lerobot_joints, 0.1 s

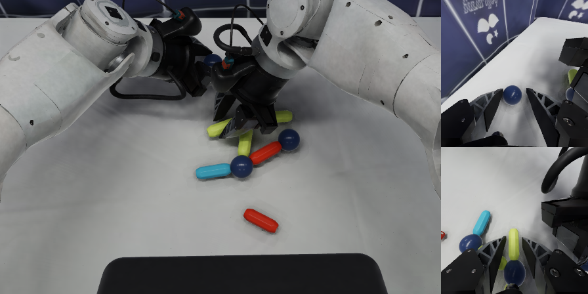R joints -23 -77 4 -44 17 0 68, 478 14 26, -18 47 -86, 93 36 0, 29. L joints 32 -67 -14 -49 -41 19 -34, 589 37 26, 36 -61 -71, -86 -50 0, 44. Camera 4 3 854, 46 2 -89, 1 -100 -2
{"right_j1.pos": -22.6, "right_j2.pos": -76.7, "right_j3.pos": 4.0, "right_j4.pos": -44.2, "right_j5.pos": 16.6, "right_j6.pos": -0.1, "right_j7.pos": 67.9, "right_grip.pos": 36, "left_j1.pos": 31.8, "left_j2.pos": -66.8, "left_j3.pos": -14.5, "left_j4.pos": -48.8, "left_j5.pos": -40.8, "left_j6.pos": 18.8, "left_j7.pos": -33.7, "left_grip.pos": 55}

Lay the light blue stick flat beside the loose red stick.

{"right_j1.pos": -21.6, "right_j2.pos": -75.2, "right_j3.pos": 4.3, "right_j4.pos": -46.4, "right_j5.pos": 16.9, "right_j6.pos": 1.1, "right_j7.pos": 68.6, "right_grip.pos": 36, "left_j1.pos": 31.5, "left_j2.pos": -64.8, "left_j3.pos": -15.0, "left_j4.pos": -52.1, "left_j5.pos": -41.2, "left_j6.pos": 20.4, "left_j7.pos": -33.3, "left_grip.pos": 54}
